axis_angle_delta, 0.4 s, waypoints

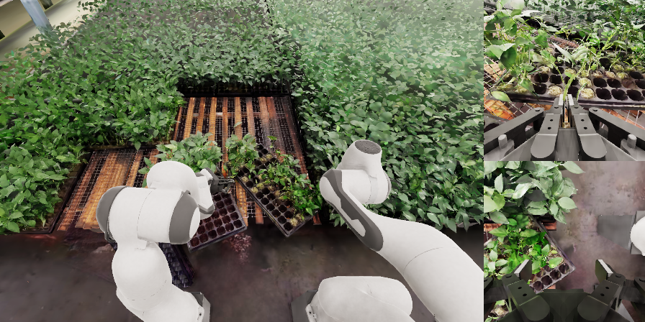R 334 -305 299, 0 -1 -100, -100 1 0, 85. L 529 106 143, 50 -72 -49, -79 -60 8, 4. Camera -93 62 1107, 62 -1 -79, -1 -100 1

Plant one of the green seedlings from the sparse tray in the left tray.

left position: 1.5 2.4 0.0; rotation: -0.44 0.83 -0.33 0.2; gripper: 0.4
